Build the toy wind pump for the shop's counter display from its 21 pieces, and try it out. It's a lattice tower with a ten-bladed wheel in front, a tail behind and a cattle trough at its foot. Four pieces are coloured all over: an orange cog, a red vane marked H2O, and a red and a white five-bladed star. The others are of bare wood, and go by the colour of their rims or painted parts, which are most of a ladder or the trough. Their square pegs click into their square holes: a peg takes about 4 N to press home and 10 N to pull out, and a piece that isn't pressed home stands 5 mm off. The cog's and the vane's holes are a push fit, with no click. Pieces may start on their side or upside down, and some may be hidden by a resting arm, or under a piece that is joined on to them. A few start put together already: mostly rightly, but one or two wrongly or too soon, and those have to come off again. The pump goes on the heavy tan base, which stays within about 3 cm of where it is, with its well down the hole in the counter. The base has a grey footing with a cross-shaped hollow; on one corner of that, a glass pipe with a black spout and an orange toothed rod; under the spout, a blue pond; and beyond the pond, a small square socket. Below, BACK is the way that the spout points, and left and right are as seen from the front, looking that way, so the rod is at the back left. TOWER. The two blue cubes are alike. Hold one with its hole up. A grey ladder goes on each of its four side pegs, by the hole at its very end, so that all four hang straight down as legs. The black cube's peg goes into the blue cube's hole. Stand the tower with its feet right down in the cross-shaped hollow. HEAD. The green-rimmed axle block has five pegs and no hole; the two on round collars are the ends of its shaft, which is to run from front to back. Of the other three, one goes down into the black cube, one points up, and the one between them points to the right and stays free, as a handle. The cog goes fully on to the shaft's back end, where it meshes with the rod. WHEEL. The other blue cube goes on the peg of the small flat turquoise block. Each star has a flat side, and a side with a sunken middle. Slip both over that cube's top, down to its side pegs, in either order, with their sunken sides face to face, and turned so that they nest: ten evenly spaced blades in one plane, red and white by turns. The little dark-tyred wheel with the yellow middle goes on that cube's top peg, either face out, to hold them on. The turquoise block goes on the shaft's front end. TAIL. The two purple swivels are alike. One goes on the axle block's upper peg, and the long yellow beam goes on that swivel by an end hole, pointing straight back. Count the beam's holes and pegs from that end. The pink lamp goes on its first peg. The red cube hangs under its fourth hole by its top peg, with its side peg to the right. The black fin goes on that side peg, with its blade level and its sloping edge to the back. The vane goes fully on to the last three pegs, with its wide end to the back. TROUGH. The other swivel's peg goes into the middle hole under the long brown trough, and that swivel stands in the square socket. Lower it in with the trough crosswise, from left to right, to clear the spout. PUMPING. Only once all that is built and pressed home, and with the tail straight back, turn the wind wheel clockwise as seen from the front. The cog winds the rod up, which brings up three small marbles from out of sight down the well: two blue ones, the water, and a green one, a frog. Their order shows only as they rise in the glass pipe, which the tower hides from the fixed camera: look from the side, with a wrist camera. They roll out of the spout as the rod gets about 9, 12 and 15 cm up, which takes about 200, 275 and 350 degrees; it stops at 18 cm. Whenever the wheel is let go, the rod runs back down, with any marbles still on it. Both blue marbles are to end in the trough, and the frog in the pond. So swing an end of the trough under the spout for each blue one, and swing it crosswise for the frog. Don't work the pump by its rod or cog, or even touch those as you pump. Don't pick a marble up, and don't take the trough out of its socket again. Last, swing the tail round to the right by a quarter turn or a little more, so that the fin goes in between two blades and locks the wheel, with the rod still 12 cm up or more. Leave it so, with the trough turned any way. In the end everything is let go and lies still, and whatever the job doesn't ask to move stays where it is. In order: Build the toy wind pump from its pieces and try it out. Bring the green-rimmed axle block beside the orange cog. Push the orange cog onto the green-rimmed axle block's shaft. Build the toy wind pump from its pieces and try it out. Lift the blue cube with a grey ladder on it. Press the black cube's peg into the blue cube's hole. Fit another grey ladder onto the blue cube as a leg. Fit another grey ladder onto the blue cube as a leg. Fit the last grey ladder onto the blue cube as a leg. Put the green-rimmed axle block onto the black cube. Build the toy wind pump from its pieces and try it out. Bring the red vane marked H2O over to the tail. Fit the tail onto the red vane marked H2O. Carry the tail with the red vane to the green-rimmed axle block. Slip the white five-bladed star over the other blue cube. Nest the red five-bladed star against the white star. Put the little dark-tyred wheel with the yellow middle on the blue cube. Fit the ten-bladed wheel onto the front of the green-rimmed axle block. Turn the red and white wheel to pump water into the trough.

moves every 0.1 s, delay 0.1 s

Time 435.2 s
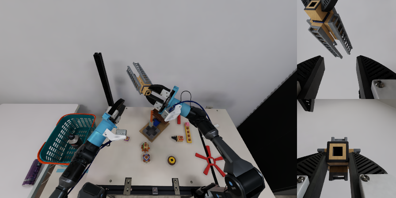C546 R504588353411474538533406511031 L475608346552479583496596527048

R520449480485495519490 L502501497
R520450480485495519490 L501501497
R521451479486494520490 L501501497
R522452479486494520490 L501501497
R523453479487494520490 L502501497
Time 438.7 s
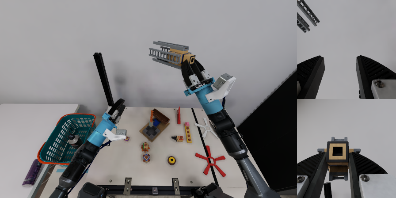C546 R539553352451444567576510564031 L475608346552479583495596527048

R498483479507497500490 L501501497
R498483479507497500490 L502501497
R498483478507497500490 L502501497
R498482479508498500490 L502501497
R498482479508498500490 L501501497
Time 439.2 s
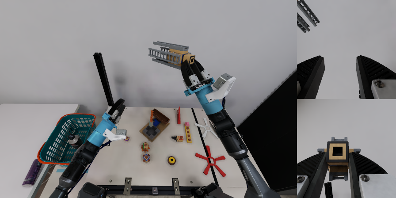C546 R539553352451445567576510564031 L475608346552479583495596527048

R498482478508498500490 L501501497
R498483479507497500490 L502501497
R498483479507497500490 L502501497
R498483479507497500490 L502501497
R498482478508498500490 L502501497
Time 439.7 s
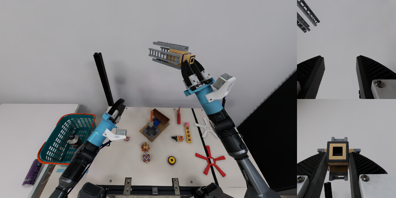C546 R539554352451445567576510564031 L475608346552479583495596527048

R498482479508498500490 L502501497
R498482479508498500490 L502501497
R499482479507497501490 L501501497
R498482479507497501490 L501501497
R503484482501496506490 L501501497
R508486485495494511490 L502501497
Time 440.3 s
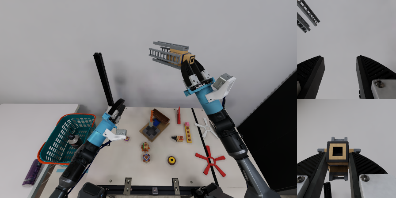C546 R539553352452445568576511564031 L475608346552479583495596527048

R510491488489494514490 L502501497
R509494489487493514490 L502501497
R504499491485492513490 L502501497
R501503492485492511490 L502501497
R495509492484492509490 L502501497
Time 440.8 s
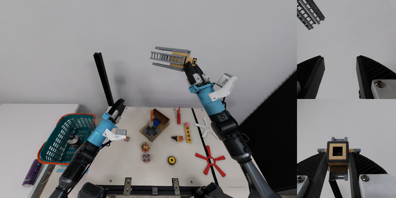C546 R543560356457456579569541560031 L475608346552479583496596527048

R491513492483491507490 L502501497
R486516490484491504490 L502501497
R482518489485490502490 L501501497
R486507487492492501490 L501501497
R484506486494492499490 L501501497
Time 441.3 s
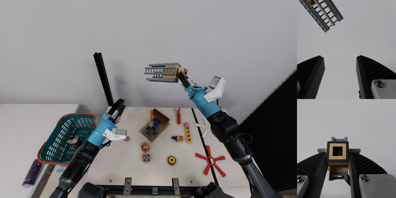C546 R537576358451481585560563549031 L475608346552479583495596527048

R481508486494491497490 L502501497
R482507486495492497490 L502501497
R478511486495491495490 L502501497
R476514487495491493490 L502501497
R477514489496491493490 L502501497
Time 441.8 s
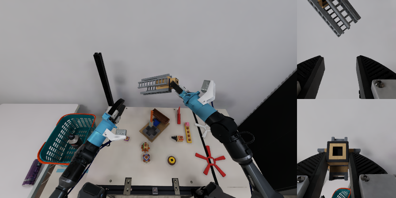C546 R530587355442498581560567544031 L475608346552479583495596527048

R476516488496490492490 L502501497
R475517487497490492490 L502501497
R476514487498490492490 L502501497
R476516488498489491490 L501501497
R476520488498489489490 L501501497
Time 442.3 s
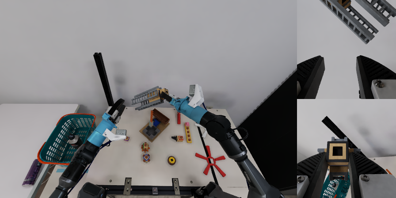C546 R521600353433518572563565543031 L475608346552479583495596527048

R478515489500490490490 L502501497
R479516489501489490490 L502501497
R479517490502488489490 L502501497
R482512491503489491490 L502501497
R482516494504489489490 L502501497
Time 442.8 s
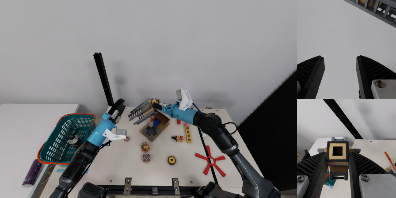C546 R513614350427536559567557548031 L475608346552479583496596527048

R482520495505488487490 L501501497
R485514497505490490490 L501501497
R487518500506489489490 L502501497
R488521504507489487490 L502501497
R489516504507490489490 L502501497
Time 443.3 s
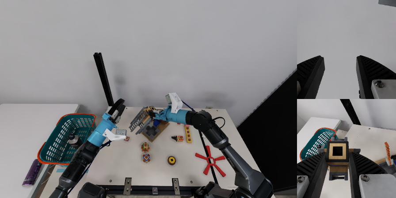C546 R508626349427549547568545558031 L475608346552479583495596527048

R493520510507492488490 L501501497
R496521515509492487490 L501501497
R498518516509493489490 L502501497
R501519521510494488490 L502501497
R504521524511494487490 L502501497
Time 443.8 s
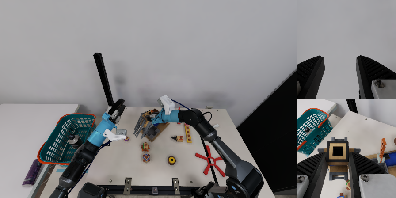C546 R507639354432561541568531567031 L475608346552479583495596527048

R506523526511494486490 L501501497
R508520526511495487490 L502501497
R508516524510496489490 L502501497
R507510521509497491490 L502501497
R505506518509498492490 L501501497
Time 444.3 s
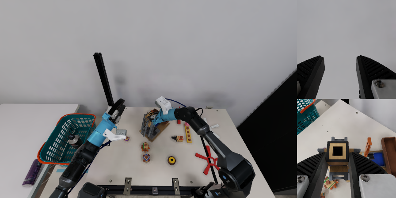C546 R511650362441570540567515573031 L475608346552479583495596527048

R504503516508498494490 L501501497
R502499515508499495490 L502501497
R501495513508499497490 L502501497
R500494512508499498490 L502501497
R500492512509499498490 L502501497
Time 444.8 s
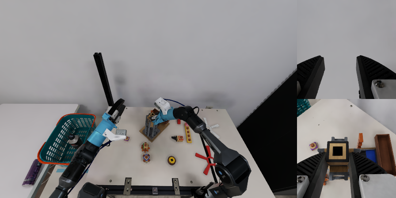C546 R514655365445574540567509574031 L475608346552479583496596527048

R500493513509499498490 L502501497
R500494513508499497490 L502501497
R500494511507499498490 L501501497
R499492509507499499490 L501501497
R498489508507499500490 L501501497
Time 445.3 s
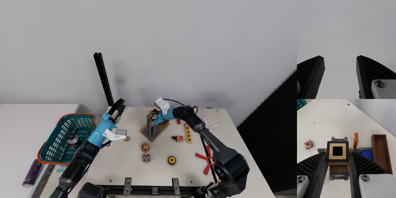C546 R515657367447575541567506574031 L475608346552479583495596527048

R497488507507499500490 L502501497
R496488506507500500490 L502501497
R496488506506500501490 L502501497
R496488506506500501490 L502501497
R495488506507499501490 L502501497
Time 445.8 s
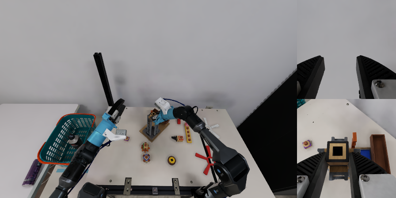C546 R515657368448575541566505575031 L475608346552479583495596527048

R495488506506500501490 L502501497
R495488506506500501490 L502501497
R495488505506500501490 L502501497
R496488505506499501490 L502501497
R496488505506499501490 L501501497
R496488505506500501490 L501501497
R495488505506500501490 L502501497
R495488505506500501490 L502501497
R495488505506499501490 L501501497
R495488505506499501490 L501501497
R495488505506500501490 L502501497
R495488505506500501490 L502501497
R495488505506500501490 L502501497
R495488505506499501490 L502501497
R495488505506499501490 L502501497
R495488505506499501490 L502501497
R495488505506500501490 L502501497
R495488505506500501490 L502501497
R496493505506500501490 L502501497
R496497505506499501490 L501500497
R496499505506499501490 L501500497
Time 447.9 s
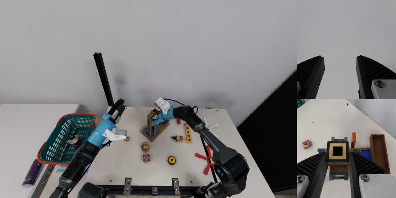C546 R515658368448575541567505574031 L475609346552479583495596527048

R496496505506499501490 L501500497
R496495505506500502490 L501500498
R496495506506500502490 L501500498
R496495506506500502490 L502500498
R496494505506499502490 L502500497
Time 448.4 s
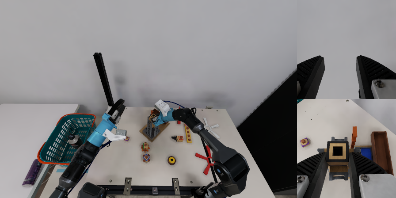C546 R516662368448575541567505574031 L475609346552479583496596527048

R496493505506499501490 L501500498
R496493503506499500490 L501500498
R496493503505499500490 L501500498
R496493503505499500490 L502500498
R497493503505499500490 L502500498
R496493503505499500490 L502500498
R496493503505499500490 L501500498
R496493503505499500490 L501500498
R496493503505499500490 L501500498
R496493503505499500490 L501500498
R497493503505499500490 L501500498
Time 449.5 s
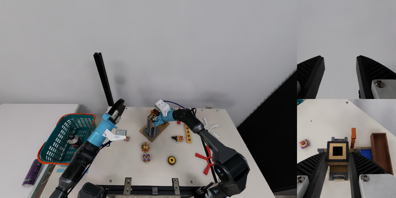C546 R515662369447574543567505574031 L475609346552479583496596527048

R498494502504499500490 L502500498
R498494501 L502500498
R499495500 L502500497
R499494500 L501500498
R499495500 L501500498
R499494500 L501500498
R499494500 L501500498
R498494500 L501500498
R499494500 L501500498
R499494500 L501501498
R499494500 L501500498
R499494500 L502500498
R499494500 L502500498
R499494500 L501501498
R499495500 L501501498
R499495500 L501500498
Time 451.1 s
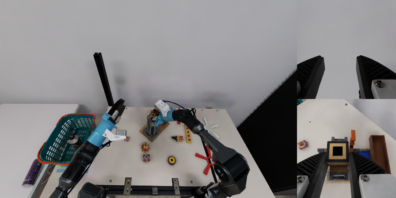C546 R515661369447573544566503575031 L475609346552479583495596527048

R499496501 L501500498
R500497501 L501500498
R500497501 L501500498
R499500500 L501500498
R499503500 L501500498
R499503499501500501490 L502500498
R500504499 L502500498
R499504499 L501500498
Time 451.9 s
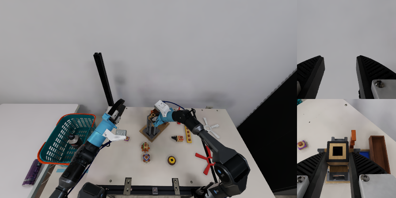C546 R515662369448572545566501575031 L475609346552479583496596527048

R499504500 L501500498
R499504500 L501500498
R500505500 L501500498
R500505500 L501500498
R500506500 L501500498
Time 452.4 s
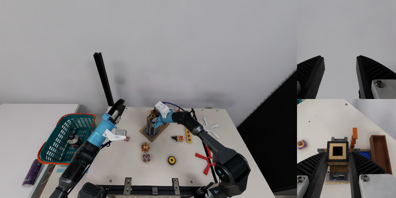C546 R515664369447572545566502575031 L475609346552479583496596527048

R500506500 L502500498
R500506501 L501500498
R500506501 L501500498
R500506501 L501500498
R500506501 L502500498
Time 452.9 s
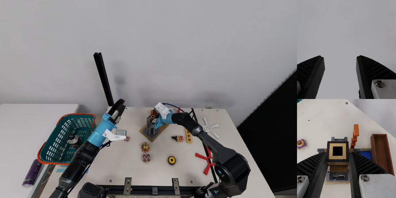C546 R515666369447572545566502575031 L475609346552479583496596527048

R500507501 L501500498
R500507501 L501500498
R500505501 L501500498
R500503501 L501500498
R500502501 L501500498
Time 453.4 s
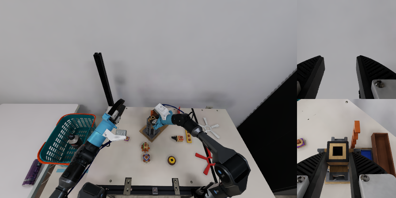C546 R515668369447572545566501575031 L475609346552479583495596527048

R500502501 L501500498
R500503502 L501500498
R500502501 L501500498
R499502501 L502500498
R499502501 L502500498
R499502501 L501500498
R499502501 L501500498
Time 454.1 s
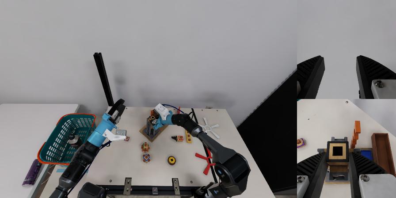C546 R515668369447572545565501576031 L475609346552479583495596527048

R499502501 L501500498
L501500498
L501500498
L501500498
L501500498
L501501498
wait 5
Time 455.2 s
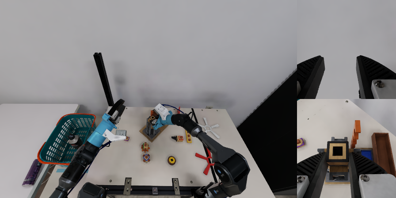C546 R514668369447572545566502575031 L475609345552479583495596527048

hold
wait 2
R500499500500500500517
R500500500500500500517
R500500500500500500514
R501502498
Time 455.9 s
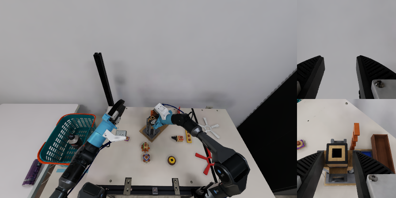C546 R514667370446571546566502575046 L475609345552479583496596527048

R502504497
R502504497
R502504497
R506498493 L503511507496498504512
R511492489 L507523513493497508512
R515487485 L510535517489496512506
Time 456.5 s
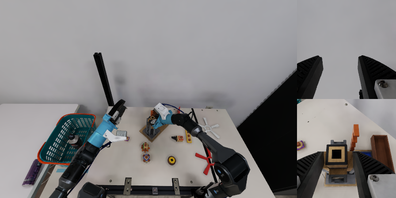C546 R514666369446570546566502575047 L477610345553481583493596526058

R517485483 L511542518487496514500
R516488484 L510542517487496514500
R513495487498499497500 L511543514487497514500
R511499490498499497500 L513543511487499514500
R509501492499499497500 L513541509487499513500
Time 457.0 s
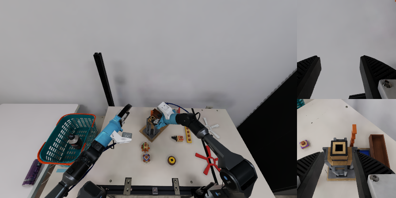C546 R518661365445570546566502575047 L481626349552504585475596511059

R508501493499499497500 L513542507487500513500
R507502494499499497500 L513543505487500514500
R507504494499499497500 L512539503489500513500
R507504494499499497500 L512540501489501514500
R507504494499499497500 L512541500488501515500
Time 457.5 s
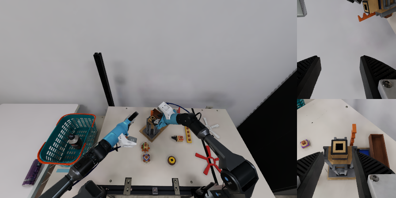C546 R518660365445570546566502575047 L487642348552527581457590497059

R507504495498499497500 L510538499489501513500
R507504495498499497500 L509539497489501514500
R506504494499499497500 L510540495488502515500
R505504494499499497500 L508536496489502514500
R505504495 L507537494489502516500
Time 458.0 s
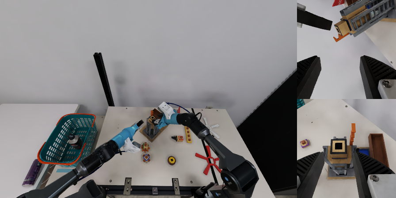C546 R518660365445570546566502575047 L491658345548548573441579486059

R505504494 L508538492489503517500
R505504494499499497500 L506532494491503514500
R505504494499499497500 L505534493491503516500
R505504494499499497500 L506537490490504518500
R505504495499499497500 L505529492492503515500
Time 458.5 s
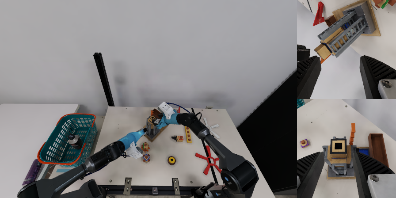C546 R519660365445570546566502575047 L494671340541566563425564482059

R505504495 L503530492493503517500
R505504494 L504533490492504519500
R505504494499499497500 L504537489492505523500
R505504494499499497500 L502536489492506525500
R505504494 L500524494495504518500
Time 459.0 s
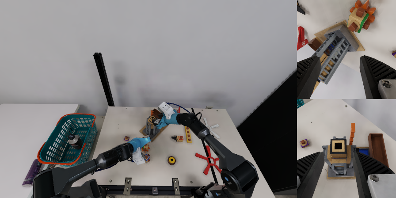C546 R519660365446570546566502575047 L497684334526581552410541482059

R505504494 L499520496497504518500
R505504495 L500520497497504517500
R504504495 L500519497498504517500
R503504495 L499516499499504516500
R502504496 L499513500499504515500
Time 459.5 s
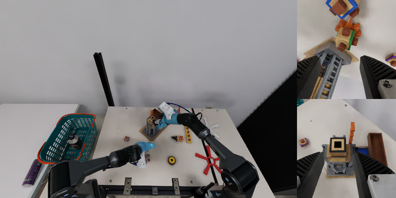C546 R519660365446571546566501575047 L498692331513587547403522487059

R502503496 L499511501500504514500
R502504496 L498510502500503513500
R502504496 L498509502500503512500
R502503497 L498508503500503512500
R503504497 L498508502501503512500
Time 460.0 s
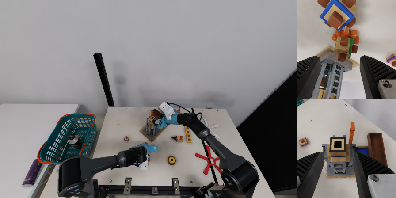C546 R519660365446571546566501575047 L500695330505589546401510492059

R502504497 L497506503501502511500
R502504496 L497503503501501508500
R502504496 L496501504501500506500
R502504496 L496501504501500504500
R502504496 L495501504501500504500
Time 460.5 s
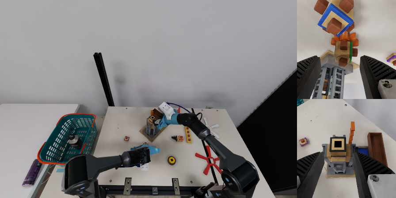C546 R519660365446571546566501575047 L500697330501589546400504494059

R502504497 L495500504501500504500
R502503497 L495500504501500504500
R501502498 L495501504501500504500
R501502499 L495501504501500504500
L495500504501500504500
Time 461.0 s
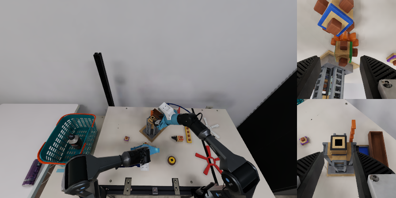C546 R520661364447572545566501575047 L500697330501589546400504494059

L495500504501500504500
L495501504501500504500
L495501504501500504500
L495500504501500504500
L495500504501500504500
L495501504501500504500
L495501504501500504500
L495501504501500504500
L495501504501500504500
L495501504501500504500
L496500504501500503500
L497500503
L499499502
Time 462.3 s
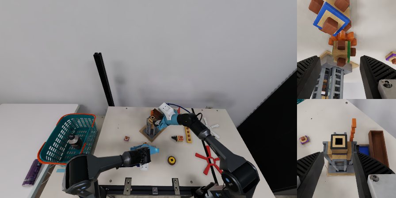C546 R520661364447572545566501575047 L499697331499589546400501495059

L499499502
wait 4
L498507504500499501500
L497514507500500502500
L498512506
L498513505
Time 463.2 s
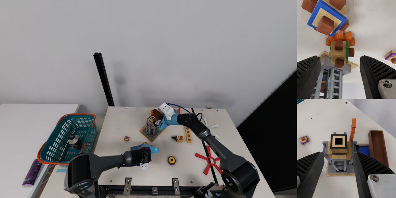C546 R520661364447572545566501575047 L498699333496588547400498495059

L499514504
L498515504
L498514504
L499512503
L500511503
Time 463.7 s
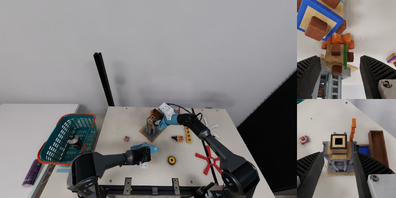C546 R520661364447572545566501575047 L498703335496588547400498495059

L500511503
L499511502
L499509501
L499508500
L499506499
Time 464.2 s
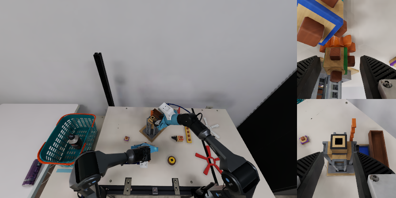C546 R520661364447572545566501575047 L498705336496588547400498495059

L499505499
L499505499
L499504498
L499504498
L499504498
L499504498
L499504498
L499504498
L499503499
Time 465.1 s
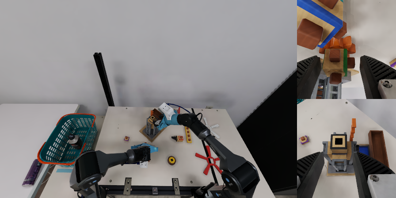C546 R520661364447572545566501575047 L498706336496588547400498495059

hold
hold
hold
L500500500500500501460
L500500500500500501460
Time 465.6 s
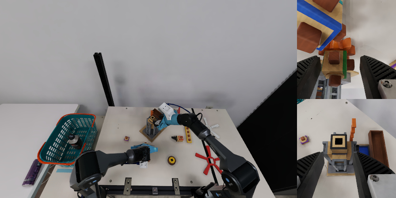C546 R520661364447572545566501575047 L498707336496588546400499495045

L500500500500500501460
L501500500500500500460
L501500500500500500460
L501500500500500500460
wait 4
R513496495499504502500 L501492500
R527492491499508503500 L501484500
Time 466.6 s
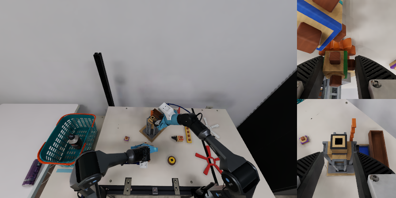C546 R521661363447572545566501575047 L498706336496588546400499495043

R526492492499508503500 L500483501
R528492489499509504500 L500478501500499499490
R531493486499511505500 L501472500501498497490
R535493484498512505500 L502468500501498496490
R531494484498512505500 L504463501501495490490
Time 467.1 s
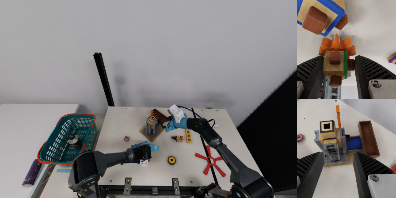C546 R535657358451570553576505564047 L499700336496589546400499494043

R527496485498510505500 L505460502501491485490
R516498490499507503500 L507458503501488481490
R507500495499503502500 L507458503501487479490
R501499499 L506458503501486477490
L506459502500485477490
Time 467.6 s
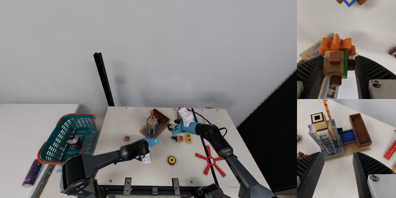C546 R542656354454568556582509557047 L501687337509588547404520480043

L506459502499485477490
R498499500 L507459502499485476490
R497499500 L506460502498485476490
R498499500 L506461502498485476490
R498499500 L507461502498485475490
